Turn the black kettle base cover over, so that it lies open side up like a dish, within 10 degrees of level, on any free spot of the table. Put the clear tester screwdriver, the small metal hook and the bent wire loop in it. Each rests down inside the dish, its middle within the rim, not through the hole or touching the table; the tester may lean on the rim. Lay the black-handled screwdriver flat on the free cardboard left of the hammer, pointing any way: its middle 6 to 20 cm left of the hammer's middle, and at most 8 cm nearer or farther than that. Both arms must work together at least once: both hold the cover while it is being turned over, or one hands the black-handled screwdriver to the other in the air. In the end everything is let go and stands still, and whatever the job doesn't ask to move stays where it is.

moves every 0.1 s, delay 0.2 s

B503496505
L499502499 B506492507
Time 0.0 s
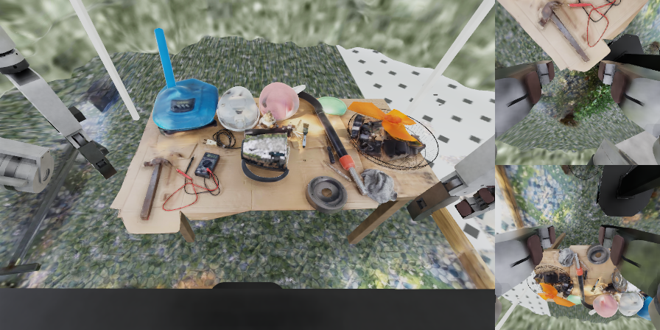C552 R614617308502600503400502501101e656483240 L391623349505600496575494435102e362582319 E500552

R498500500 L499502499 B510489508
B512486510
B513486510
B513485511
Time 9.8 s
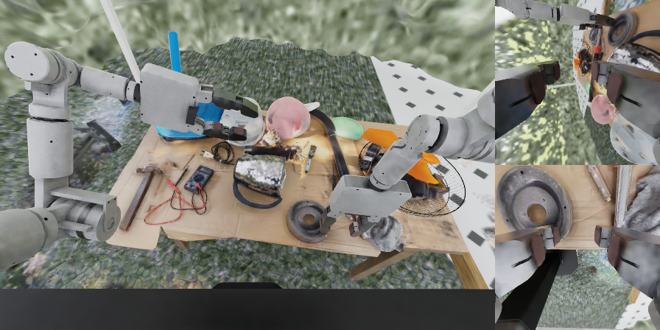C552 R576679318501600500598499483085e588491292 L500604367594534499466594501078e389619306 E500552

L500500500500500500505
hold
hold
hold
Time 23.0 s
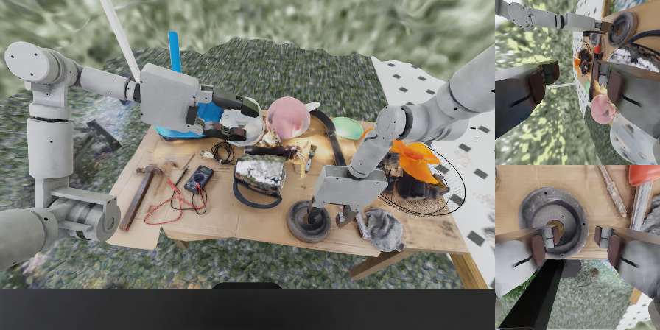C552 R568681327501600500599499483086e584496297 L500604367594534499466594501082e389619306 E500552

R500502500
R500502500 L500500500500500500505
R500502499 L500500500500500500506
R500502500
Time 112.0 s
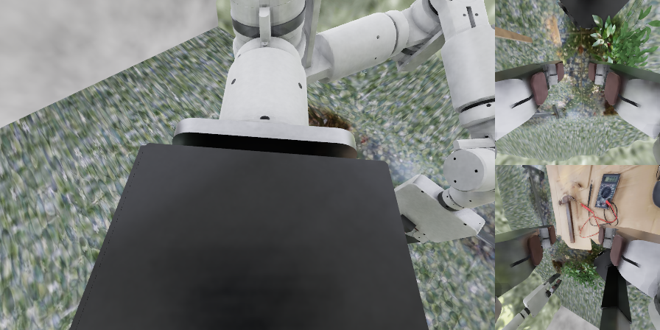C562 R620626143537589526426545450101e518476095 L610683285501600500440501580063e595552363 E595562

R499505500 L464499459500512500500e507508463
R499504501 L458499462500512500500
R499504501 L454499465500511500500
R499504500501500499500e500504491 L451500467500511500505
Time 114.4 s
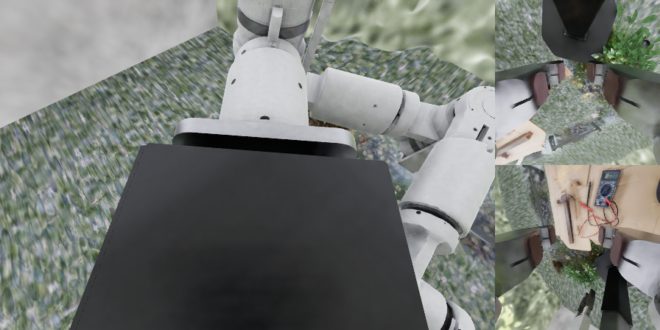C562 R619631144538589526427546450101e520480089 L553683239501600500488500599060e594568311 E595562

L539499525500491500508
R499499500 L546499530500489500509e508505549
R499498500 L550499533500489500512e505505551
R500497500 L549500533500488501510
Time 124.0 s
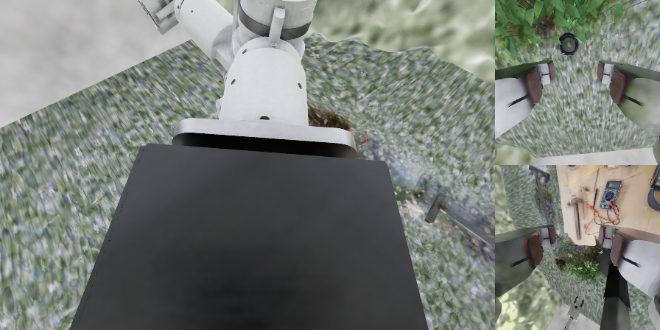C562 R620606144538589526427546450101e506475089 L483748435501600500413501451100e461562414 E595562

hold
hold
hold
hold
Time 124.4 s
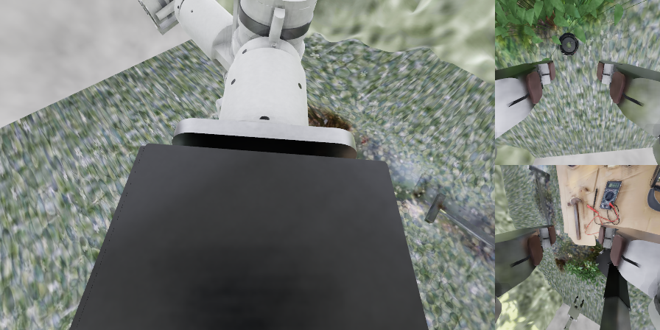C562 R620606144538589526427546450101e506475089 L483748435501600500413501451101e461562414 E595562

hold
hold
hold
hold
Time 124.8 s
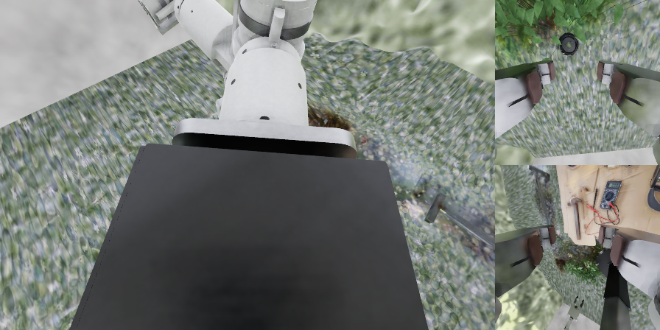C562 R620606144538589526427546450101e506475089 L483748435501600500413501451102e461562414 E595562

hold
hold
hold
hold
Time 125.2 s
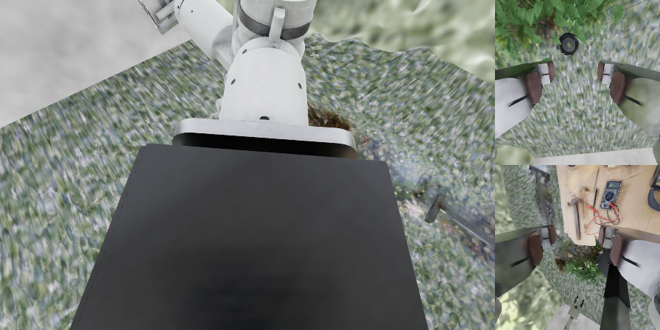C562 R620606144538589526427546450101e506475089 L483748435501600500413501451102e461562414 E595562

hold
hold
hold
hold
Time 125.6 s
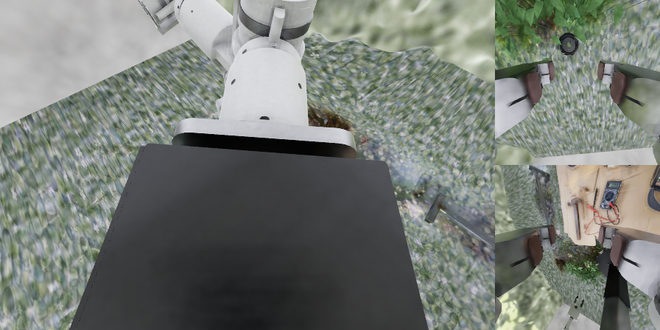C562 R620606144538589526427546450101e506475089 L483748435501600500413501451102e461562414 E595562

hold
hold
hold
hold
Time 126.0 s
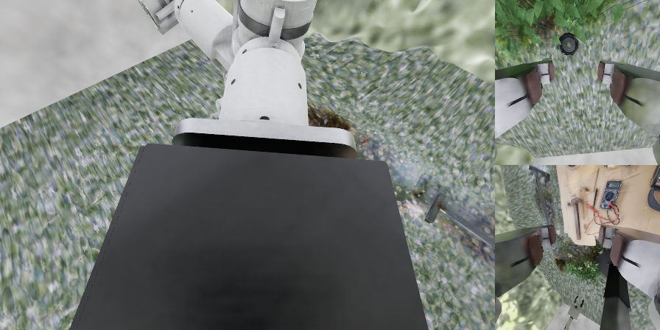C562 R620606144538589526427546450101e506475089 L483748435501600500413501451102e461562414 E595562

hold
hold
R500506500e501506501 L500507500e501507500
R500513500e501513501 L500514500e501514500
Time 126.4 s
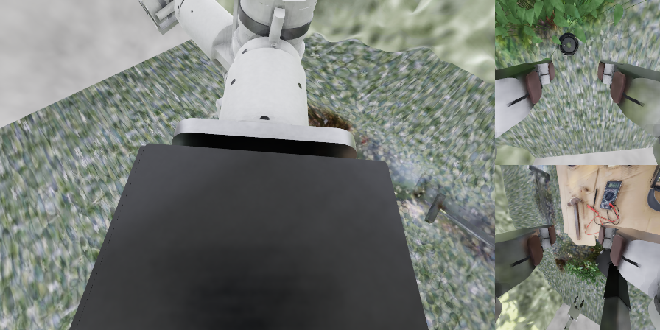C562 R620606144538589526427546450101e506476089 L483748435501600500413501451101e461563414 E595562

R500518500e501518501 L500518500e500518500
R500518500e501518501 L500518500e500518500
R500518500e501518500 L500517500e500518500
R500518500e501518500 L501517500e500518500
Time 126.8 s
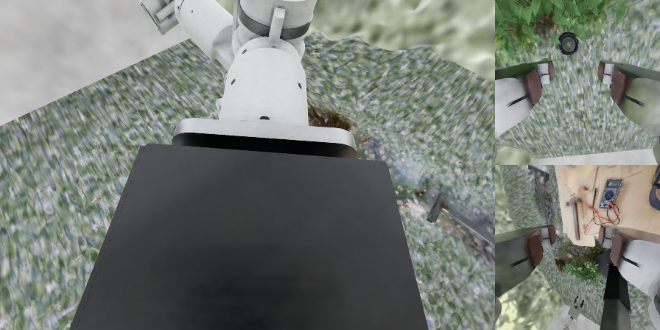C562 R621608145538589527427546450101e508477089 L484750436501600500413501451101e462563414 E595562

R500518500e501518500 L500518500e501518500
R500517500e501518501 L500518500e501518500
R500518501e500518501 L500518500e500518500
R501518500e501518500 L500518500e500518500
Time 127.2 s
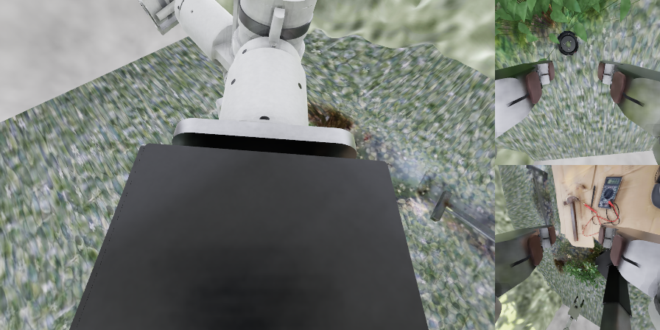C562 R622607140538589526426546451101e509476085 L486749432501600500412501452101e465562410 E595562

R500518500e501518500 L500518500e500518500
R500517500e500518500 L500517500e500518500
R500518500e500518500 L500517500e500518500
R500518500e500518500 L500518500e500518500
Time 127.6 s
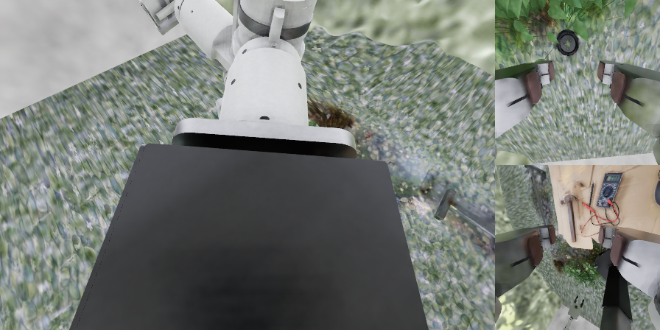C562 R625607145538589527427546450101e512476089 L485750435501600500413501451101e464563414 E595562

R500517500e500518500 L500518500e500518500
R500518500e500518500 L500518500e500518500
R500518500e501518500 L500518500e500518500
R500518500e500518500 L500518500e500518500
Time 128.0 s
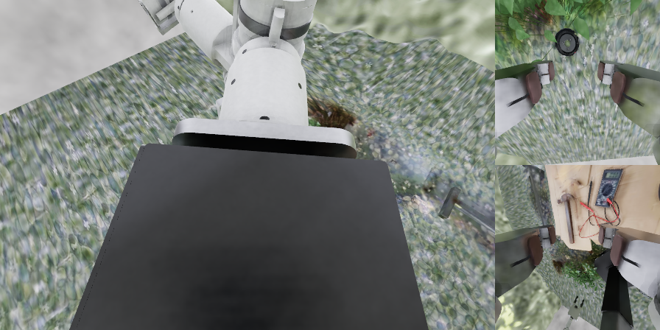C562 R621608145538589527427546450101e508477089 L483750436501600500413501451101e461563414 E595562

R500518500e500518501 L500517500e500518500
R500517500e500518501 L500517500e500518500
R500518500e501517500 L500518500e501518500
R500518500e501518500 L500518500e501518500
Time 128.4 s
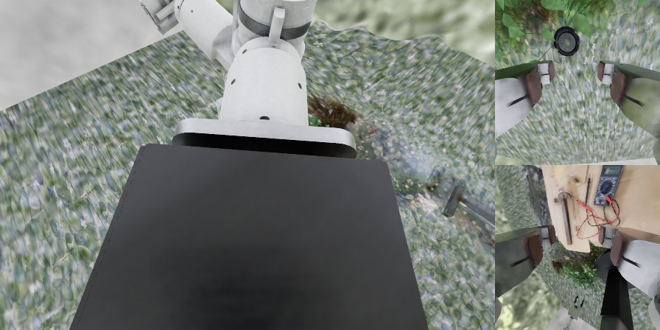C562 R622612143538589527427546450101e509481087 L483754434501600500413501451101e462567412 E595562

R500517500e500518500 L500518500e500518500
R500518500e500518500 L500518500e500518500
R500518500e501518500 L500518500e500518500
R500518501e501518500 L500518500e500518500
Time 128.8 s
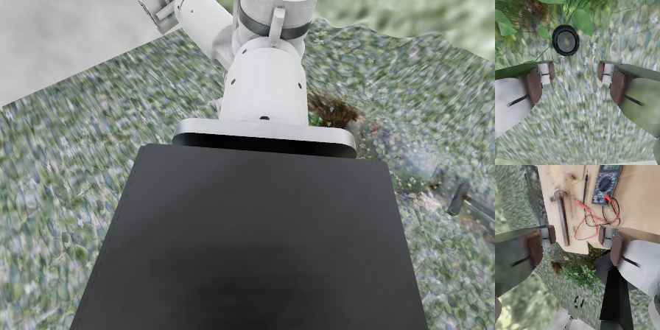C562 R621609142538589527427546450101e508478086 L483751433501600500413501451101e461565411 E595562

R500517501e500518500 L500517500e500517500
R500517500e500518501 L500517500e500517500
R500512500e500512501 L500512500e500512500
R500506500e501506500 L500506500e500506500
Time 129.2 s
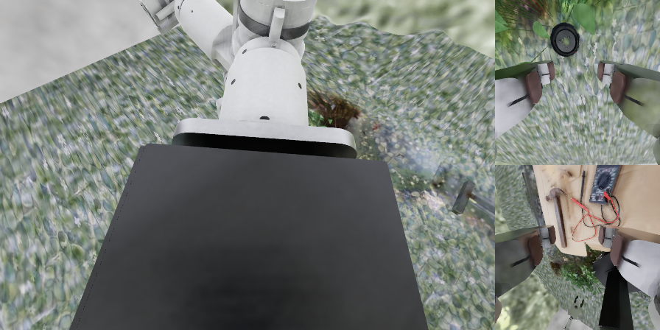C563 R620611141538589527427546450101e506479086 L483753433501600500413501451100e461566411 E595562

R500503500e500503500 L500503500e500503500
R500503500e500504501 L500503500e500503500
R500503500e499505501 L500503500e500503500
R500503500e499505501 L500503500e500503500
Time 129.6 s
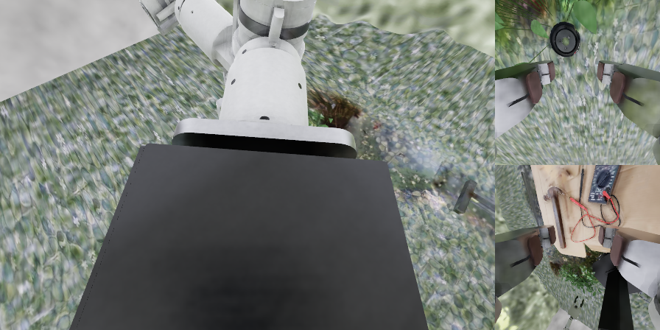C561 R622607147538589527427546449101e510476090 L481749437501600500413501450100e460562415 E595562

R500503500e498506502 L500503500e500503500
R500503500e498507502 L500503500e500503501
R500504500e500505500 L499504500e500504500
R500503500e500503500 L500503500e500503500
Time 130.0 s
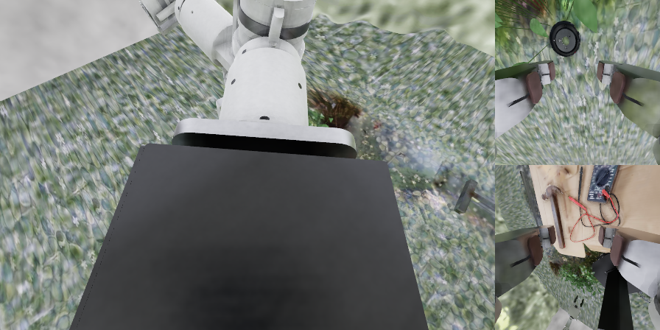C561 R620609147537589527427546450101e508478090 L480751437501600501413501451100e458564415 E595562

R500503500e500504501 L500503500e500503500
R500503500e499505501 L500503500e500503500
R500503500e499506501 L500503500e500503500
R500503500e498506501 L501503500e500503500
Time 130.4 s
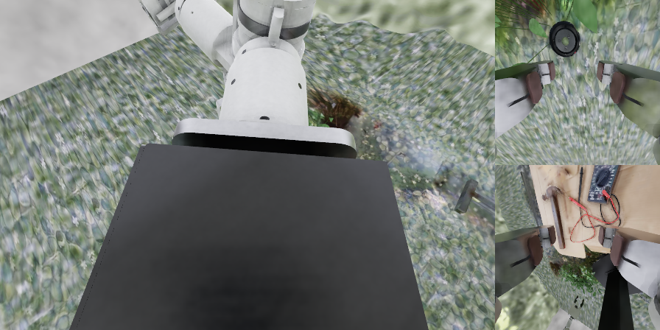C561 R620609147538589527427546450101e508478090 L480751437501600500413501451101e458564415 E595562

R500502500e500504501 L499503501e500503500
Re500501500 L500501500e500501500
Re500501501 Le500500500
Re500501501 Le500500500
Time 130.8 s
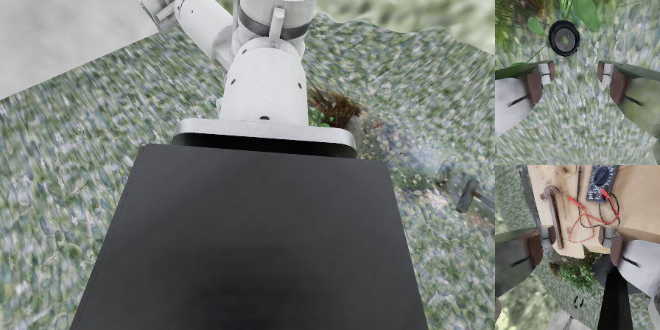C561 R621610150537589527427546450101e509479094 L481752441501600500413501451102e460565418 E595562

Re500502500 Le500501500
hold
hold
hold
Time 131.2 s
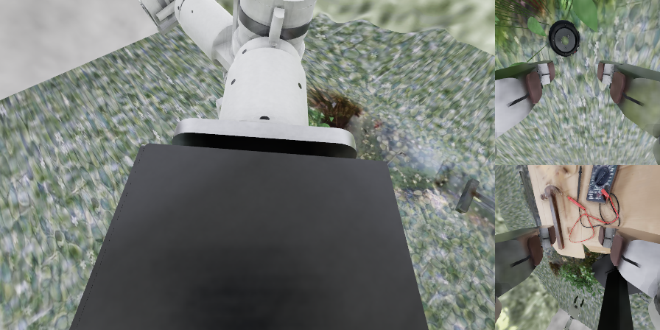C561 R621610150538589527427546450101e508479094 L481752441501600500413501451102e460565418 E595562

hold
hold
hold
hold
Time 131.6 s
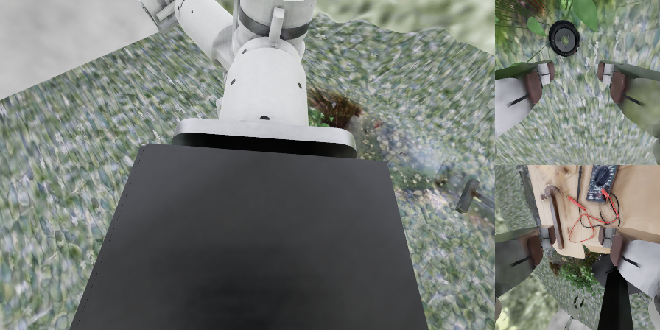C561 R621610150538589527427546450101e508479094 L481752441501600500413501451102e460565418 E595562

hold
hold
hold
hold
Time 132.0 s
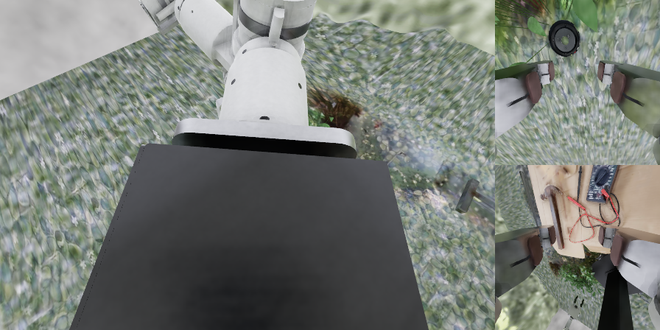C561 R621610150538589527427546450101e508479094 L481752441501600500413501451102e460565418 E595562

hold
hold
hold
hold
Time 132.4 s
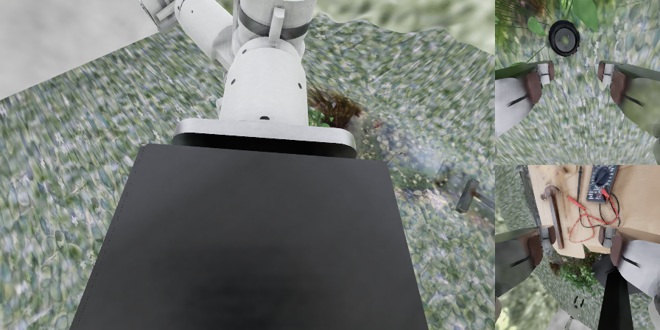C561 R621610150538589527427546450101e508479094 L481752441501600500413501451102e460565418 E595562

hold
hold
hold
hold
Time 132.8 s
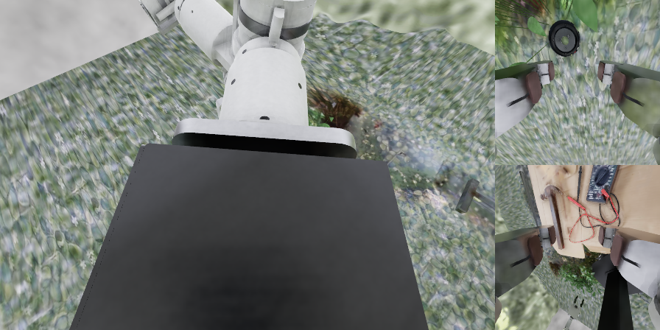C561 R621610150538589527427546450101e508479094 L481752441501600500413501451101e460565418 E595562

hold
hold
hold
hold
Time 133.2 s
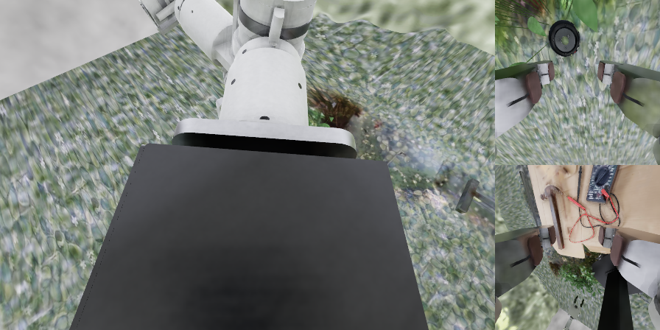C561 R621610150538589527427546450101e508479094 L481752441501600500413501451100e460565418 E595562

hold
hold
hold
hold
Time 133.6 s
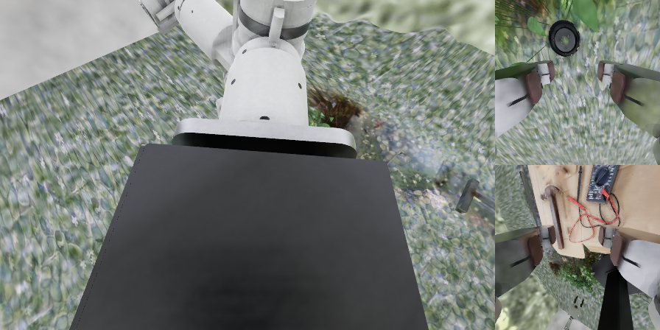C561 R621610150538589527427546450101e508479094 L481752441501600500413501451101e460565418 E595562

hold
hold
hold
hold
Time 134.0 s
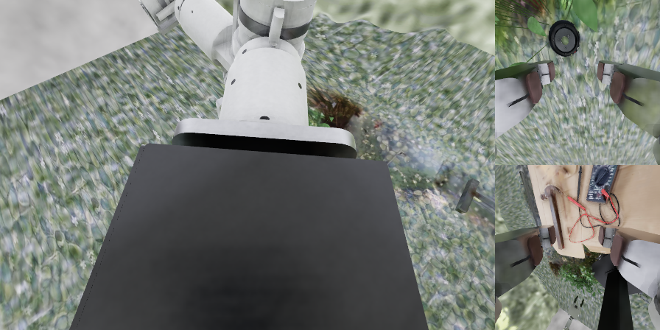C561 R621610150538589527427546450101e508479094 L481752441501600500413501451100e460565418 E595562

hold
hold
hold
hold
